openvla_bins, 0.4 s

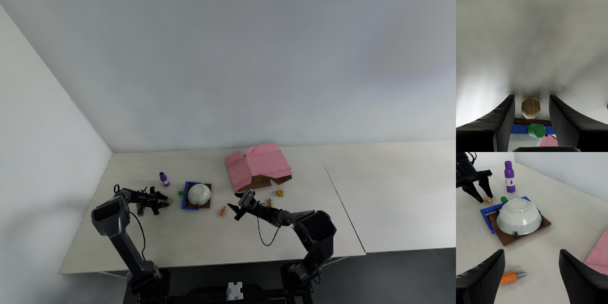R 29 242 915, -77 -15 62, 56 -64 53, 60. L -352 279 1020, 56 31 77, -38 -72 57, 38. Camera 987, 2 -64 -77

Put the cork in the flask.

128 128 128 128 128 128 152 128 128 128 127 127 128 98
